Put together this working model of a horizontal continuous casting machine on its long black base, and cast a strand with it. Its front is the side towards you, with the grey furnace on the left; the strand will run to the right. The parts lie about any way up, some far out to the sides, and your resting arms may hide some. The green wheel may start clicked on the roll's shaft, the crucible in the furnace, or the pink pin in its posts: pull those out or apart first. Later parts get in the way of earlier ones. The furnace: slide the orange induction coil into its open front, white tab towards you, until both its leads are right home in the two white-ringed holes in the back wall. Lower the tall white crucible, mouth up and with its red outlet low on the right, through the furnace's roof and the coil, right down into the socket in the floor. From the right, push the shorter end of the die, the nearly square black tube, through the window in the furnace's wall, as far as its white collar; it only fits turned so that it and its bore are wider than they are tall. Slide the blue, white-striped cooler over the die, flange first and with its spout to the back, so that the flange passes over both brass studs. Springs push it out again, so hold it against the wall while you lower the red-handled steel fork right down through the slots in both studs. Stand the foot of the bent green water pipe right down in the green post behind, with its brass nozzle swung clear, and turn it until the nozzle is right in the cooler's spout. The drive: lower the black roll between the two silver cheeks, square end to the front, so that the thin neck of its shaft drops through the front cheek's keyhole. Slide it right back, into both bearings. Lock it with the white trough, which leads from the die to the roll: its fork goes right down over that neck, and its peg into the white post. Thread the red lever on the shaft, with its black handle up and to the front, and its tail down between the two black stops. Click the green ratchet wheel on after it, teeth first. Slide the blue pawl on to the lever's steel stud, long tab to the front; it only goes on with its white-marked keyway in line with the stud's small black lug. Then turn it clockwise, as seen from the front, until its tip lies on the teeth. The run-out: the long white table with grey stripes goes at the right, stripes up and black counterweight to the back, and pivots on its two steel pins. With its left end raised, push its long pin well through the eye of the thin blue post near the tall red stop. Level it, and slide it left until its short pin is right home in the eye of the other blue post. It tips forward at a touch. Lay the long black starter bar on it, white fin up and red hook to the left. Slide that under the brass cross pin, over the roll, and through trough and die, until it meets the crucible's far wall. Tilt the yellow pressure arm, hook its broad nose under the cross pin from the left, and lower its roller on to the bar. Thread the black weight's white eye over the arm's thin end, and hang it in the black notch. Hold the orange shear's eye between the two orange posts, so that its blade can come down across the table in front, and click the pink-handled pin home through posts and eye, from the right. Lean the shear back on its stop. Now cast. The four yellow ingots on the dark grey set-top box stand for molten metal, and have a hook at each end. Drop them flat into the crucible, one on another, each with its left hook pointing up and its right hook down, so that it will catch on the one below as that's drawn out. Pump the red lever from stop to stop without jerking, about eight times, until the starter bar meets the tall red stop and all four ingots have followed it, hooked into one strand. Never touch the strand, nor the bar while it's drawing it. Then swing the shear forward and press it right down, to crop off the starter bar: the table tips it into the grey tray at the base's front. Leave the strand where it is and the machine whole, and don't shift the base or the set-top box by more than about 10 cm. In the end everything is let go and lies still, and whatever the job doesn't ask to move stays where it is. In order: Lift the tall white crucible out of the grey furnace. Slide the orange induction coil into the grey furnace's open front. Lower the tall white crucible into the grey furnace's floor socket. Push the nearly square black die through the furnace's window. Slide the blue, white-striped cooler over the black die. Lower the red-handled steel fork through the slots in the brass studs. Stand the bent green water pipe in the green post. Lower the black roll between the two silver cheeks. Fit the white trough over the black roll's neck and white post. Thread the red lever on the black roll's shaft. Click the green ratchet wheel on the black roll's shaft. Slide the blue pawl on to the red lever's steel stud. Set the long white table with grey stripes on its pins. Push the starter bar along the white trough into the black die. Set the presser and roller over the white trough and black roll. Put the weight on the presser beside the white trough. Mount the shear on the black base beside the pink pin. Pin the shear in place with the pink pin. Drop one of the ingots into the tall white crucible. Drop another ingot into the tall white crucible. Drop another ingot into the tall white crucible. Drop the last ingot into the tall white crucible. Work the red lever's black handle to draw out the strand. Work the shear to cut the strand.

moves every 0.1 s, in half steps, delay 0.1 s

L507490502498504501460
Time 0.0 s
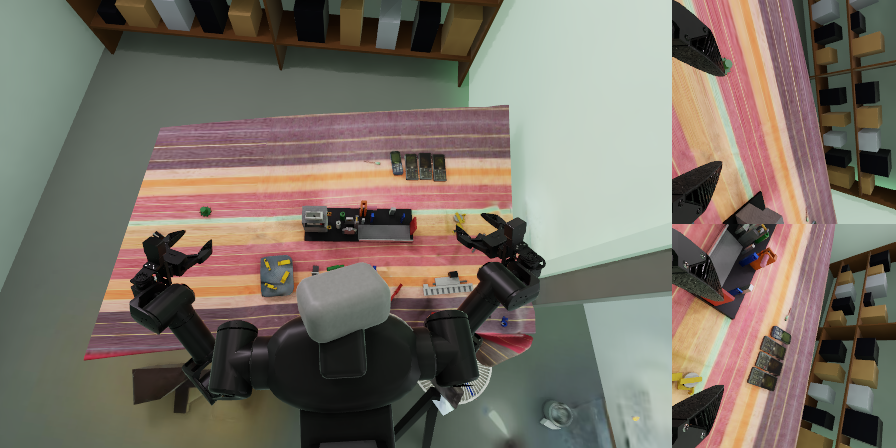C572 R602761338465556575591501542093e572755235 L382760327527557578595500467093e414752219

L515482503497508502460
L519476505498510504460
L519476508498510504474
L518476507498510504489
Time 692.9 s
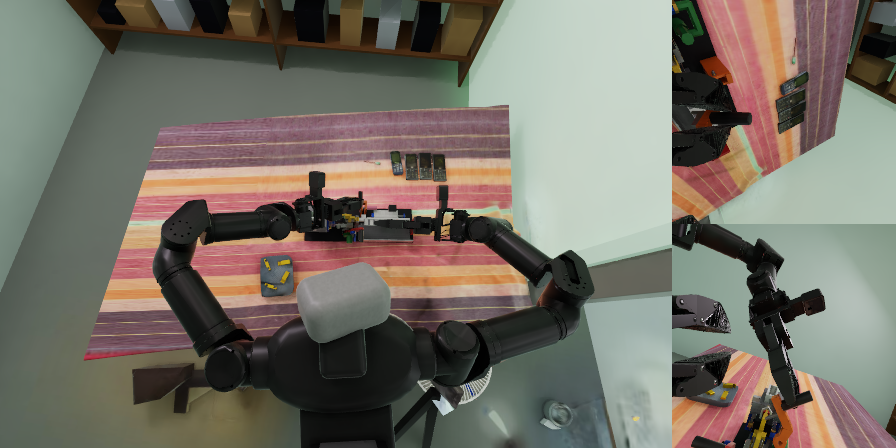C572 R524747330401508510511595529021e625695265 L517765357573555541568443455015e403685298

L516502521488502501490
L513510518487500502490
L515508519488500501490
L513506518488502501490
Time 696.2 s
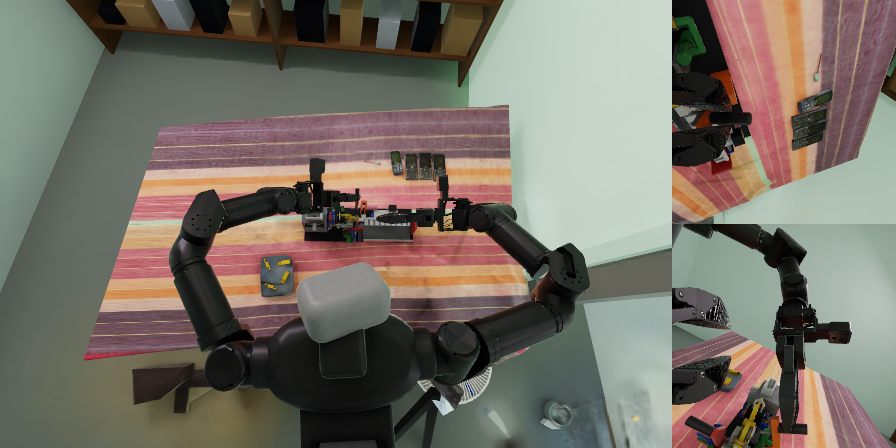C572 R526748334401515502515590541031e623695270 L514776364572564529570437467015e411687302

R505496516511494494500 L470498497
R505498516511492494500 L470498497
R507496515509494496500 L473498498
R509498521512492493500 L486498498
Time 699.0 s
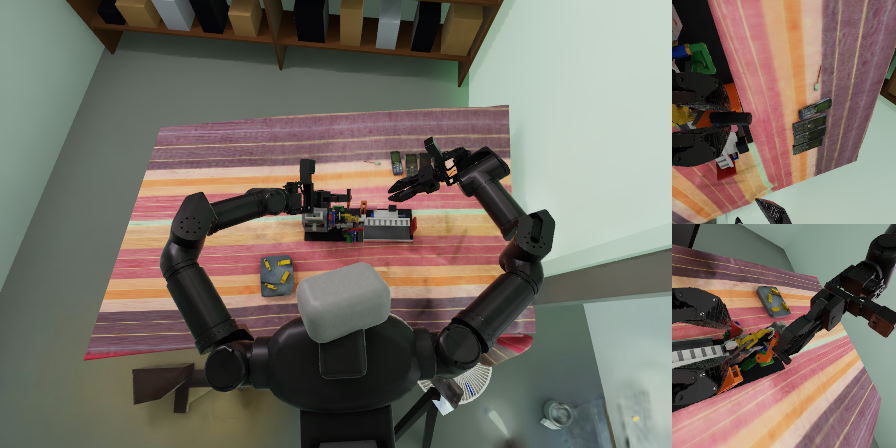C572 R539763359418554483512546588031e607696292 L507776363572564529570437467015e407686300

R505528506506494495500
R506532505506492495500
R505532506506494495500
R505532506506494495500
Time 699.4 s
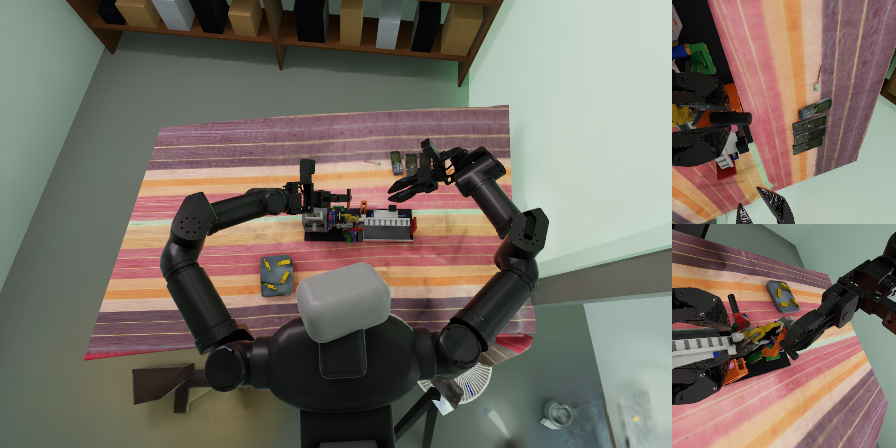C572 R540768360420558482509541591031e604698294 L507776363572564529570437467015e407686300

R504530505506494495500
R502526503506496495500
R503516500
R503516500503498498500
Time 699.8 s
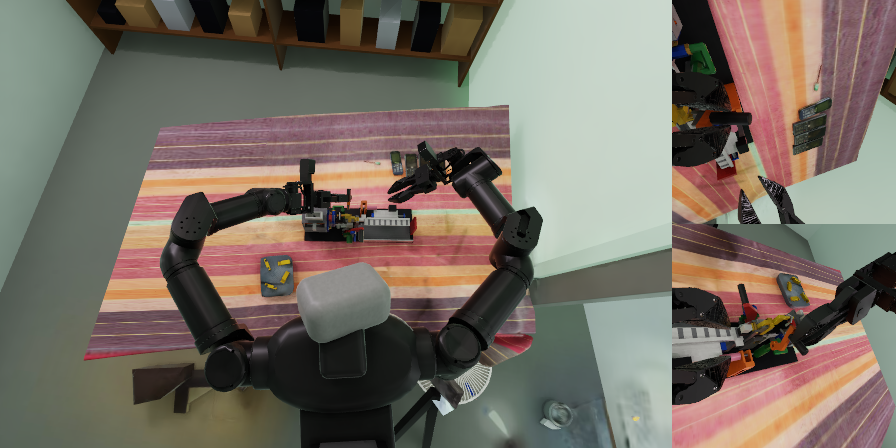C572 R540772361423561482507536593031e602699295 L507776363572564529570437467015e407686300

R502518503505496496500
R502522503505496496500
R502518503
R504518502503498498500
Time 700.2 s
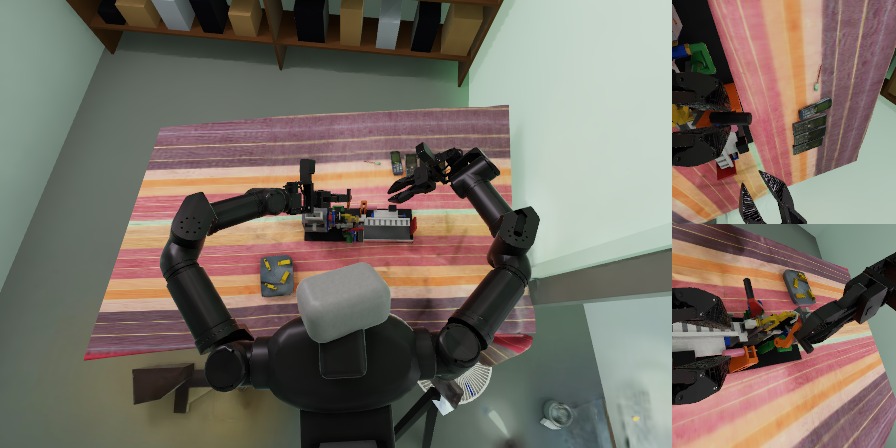C572 R541775362424563483506533594031e601700296 L507776363572564529570437467015e407686300

R504516502
R501514502503498498500
R503514500503496498500
R501512502
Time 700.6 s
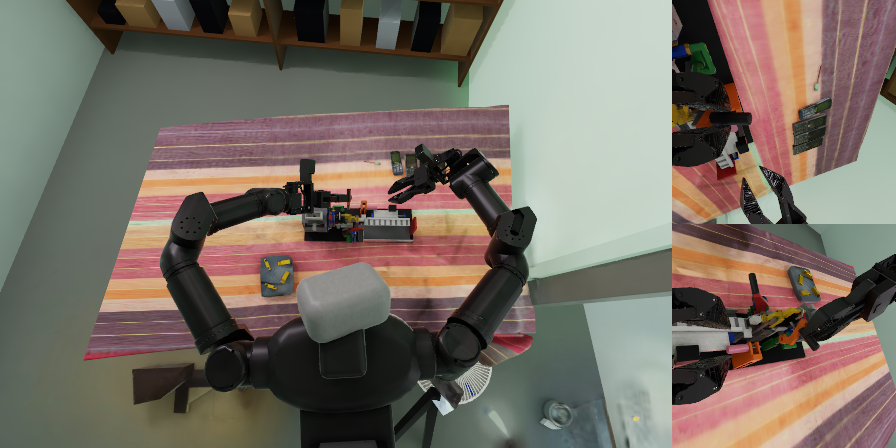C572 R541777363426565483505531595031e600701296 L507776363572564529570437467015e407686300

R502514499500498497500
R502514499502498496500
R501512502
R501510502503498500500
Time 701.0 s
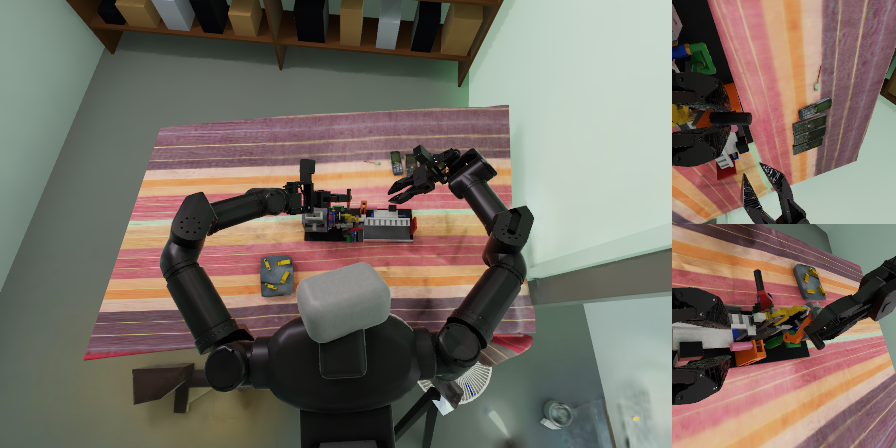C572 R541779364427566483504529596031e599702297 L507776363572564529570437467015e407686300

R503512500503498498500
R502514499
R500512500502498499500
R501512502503498498500
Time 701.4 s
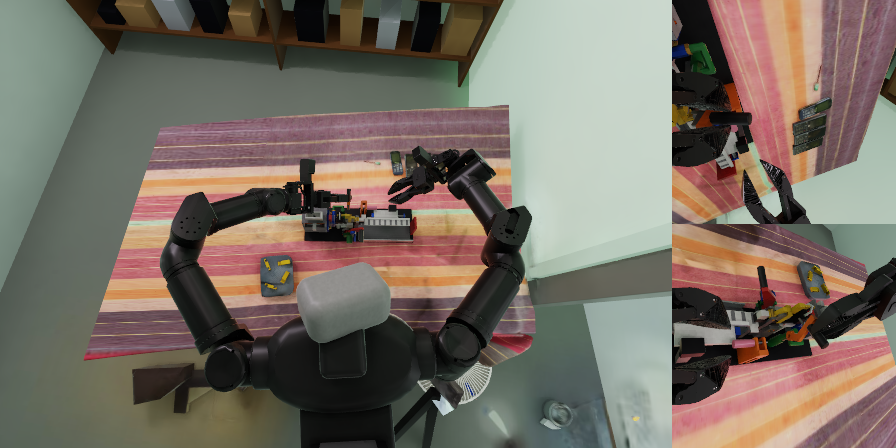C572 R542781364428567483503527596031e598702297 L507776363572564529570437467015e407686300

R502510499
R500504497
hold
hold
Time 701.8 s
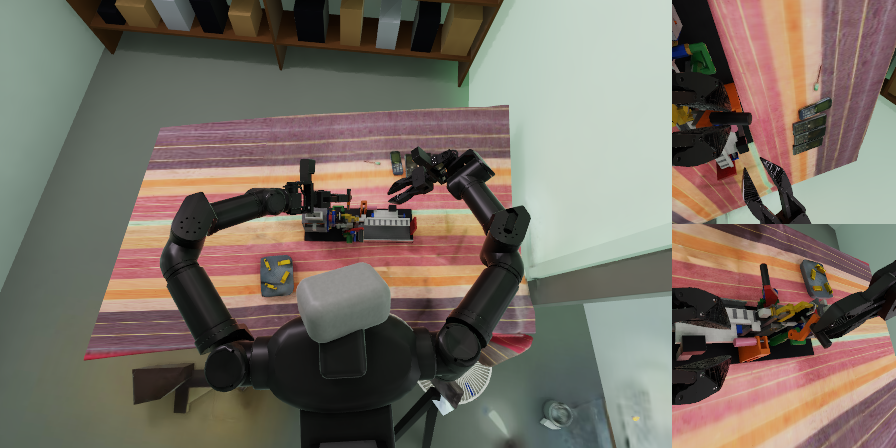C572 R542782364429568483503526596031e598703297 L507776363572564529570437467015e407686300

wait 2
R492510499
R484518495501498502500
R477524493
R480524493
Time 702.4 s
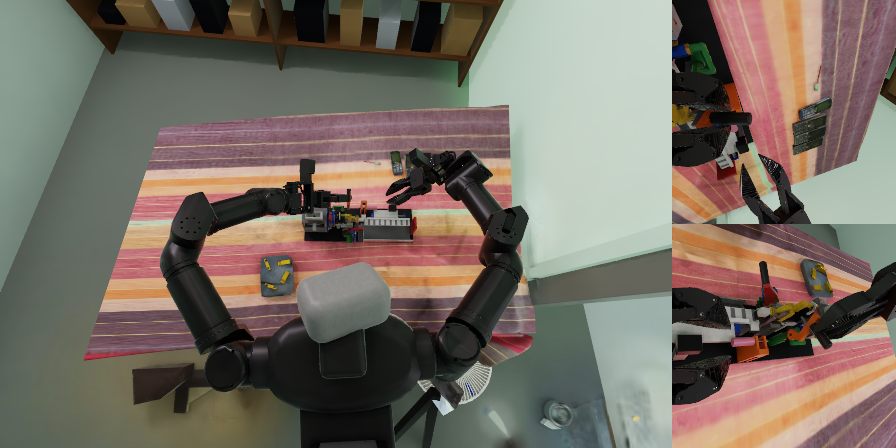C572 R540784364429568483502526597031e597704297 L507776363572564529570437467015e407686300

R478522494
R484516495
R482516493
R482518496
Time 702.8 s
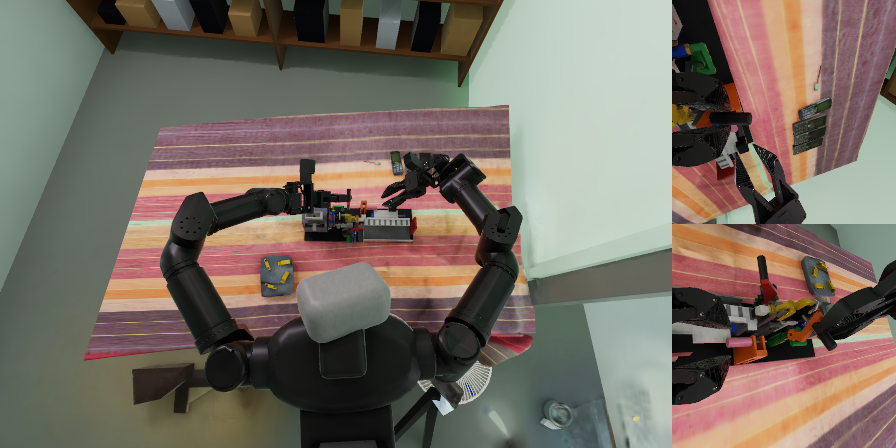C572 R536788363429568483502526597031e595706298 L507776363572564529570437467015e407686300

R480520493500500503500
R481520495
R484518495
R482514496
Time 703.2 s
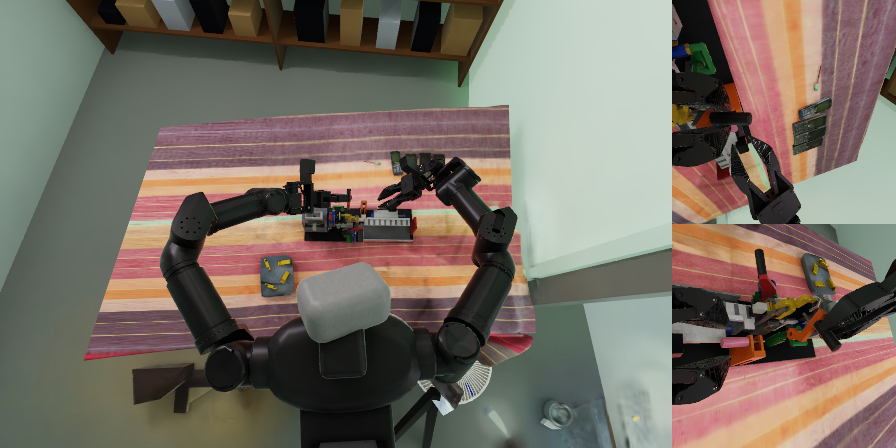C572 R533792362428567484502525597031e594708298 L507776363572564529570437467015e407686300

R486512495
R489512496
R490512497
R488510497
